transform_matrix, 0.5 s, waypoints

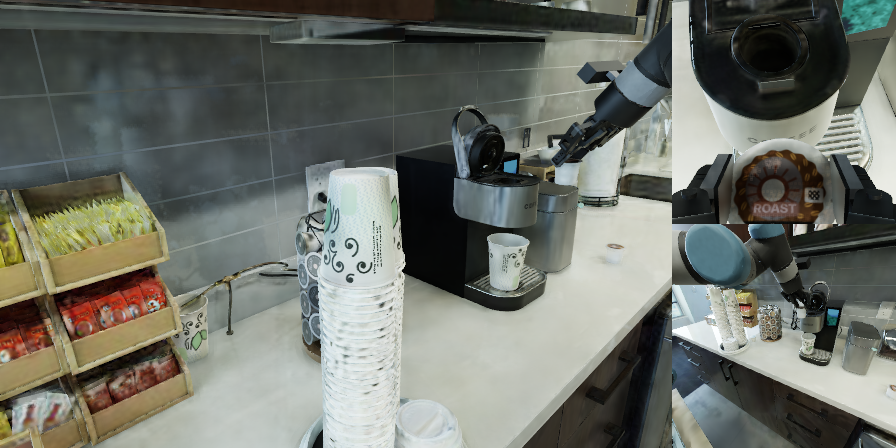R 618 -322 359, 64 -5 -77, -8 -100 1, 42. Camera 166 507 525, 80 -51 -32, -56 -83 -4
matrix: 0.765 -0.075 0.639 0.618 -0.054 -0.997 -0.053 -0.322 0.641 0.006 -0.767 0.359; gripper: 0.042

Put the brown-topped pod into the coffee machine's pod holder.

matrix: 0.766 -0.075 0.638 0.723 -0.055 -0.997 -0.052 -0.326 0.640 0.005 -0.768 0.363; gripper: 0.041
